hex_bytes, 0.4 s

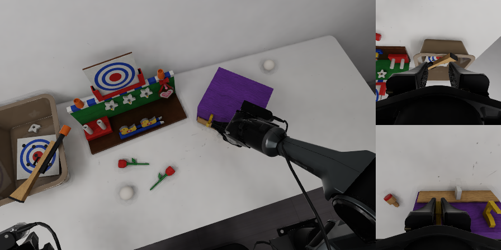R 142 690 253, 12 96 26, -90 -1 44, 8. L -343 558 -34, -31 78 55, -89 -3 -46, 32. Camera 767, 0 92 39, 100 0 0

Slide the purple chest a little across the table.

8208027ED7FC7FC7F3FFF800800800800800800AD4
